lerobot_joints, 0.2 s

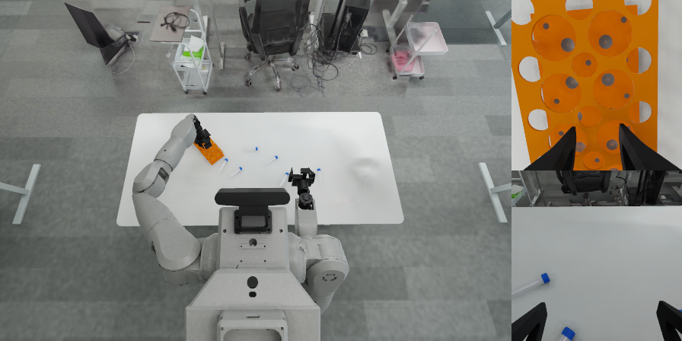R joints 31 -3 -4 126 -4 -27 0, 441 -255 168, 93 -3 -38, -3 -100 0, 89. L joints 53 39 -68 -58 -19 -39 79, 646 300 62, -20 -14 -97, -59 81 0, 35. Camera 24 -8 1321, 34 0 -94, -1 -100 0
{"right_j1.pos": 31.4, "right_j2.pos": -2.6, "right_j3.pos": -3.5, "right_j4.pos": 126.3, "right_j5.pos": -4.0, "right_j6.pos": -27.1, "right_j7.pos": 0.0, "right_grip.pos": 99, "left_j1.pos": 52.6, "left_j2.pos": 39.3, "left_j3.pos": -67.6, "left_j4.pos": -58.4, "left_j5.pos": -18.7, "left_j6.pos": -38.8, "left_j7.pos": 79.1, "left_grip.pos": 39}

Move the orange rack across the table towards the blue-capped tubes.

{"right_j1.pos": 31.2, "right_j2.pos": -2.7, "right_j3.pos": -3.6, "right_j4.pos": 126.4, "right_j5.pos": -4.1, "right_j6.pos": -27.5, "right_j7.pos": 0.0, "right_grip.pos": 99, "left_j1.pos": 52.3, "left_j2.pos": 39.5, "left_j3.pos": -67.3, "left_j4.pos": -58.1, "left_j5.pos": -19.4, "left_j6.pos": -38.9, "left_j7.pos": 77.4, "left_grip.pos": 40}
